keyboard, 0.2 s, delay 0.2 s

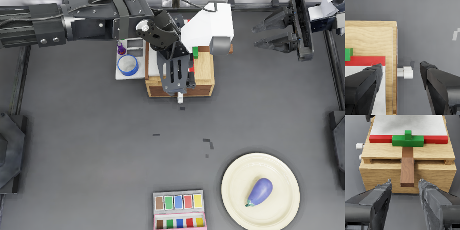R 180 528 350, -95 31 -2, -2 1 100, 29. L 32 528 257, 41 91 0, 3 -2 -100, 41. Camera 679, -1 95 30, 100 1 0

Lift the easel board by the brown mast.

L> d16 f7 w19 l1 x1
